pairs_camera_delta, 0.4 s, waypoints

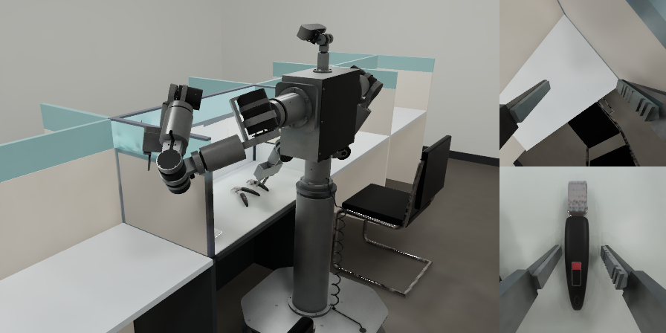R 58 89 2320, -33 69 65, 73 -24 64, 44. L -313 5 1555, -23 82 52, 95 8 29, 78. Camera 906, 0 -94 -34

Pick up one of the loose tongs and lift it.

R: position x=-4 y=+6 z=+4 rotation rx=-0.5 ry=-0.2 rz=+0.3 grip=-8 | L: position x=+0 y=+0 z=+0 rotation rx=+0.0 ry=-0.1 rz=+0.0
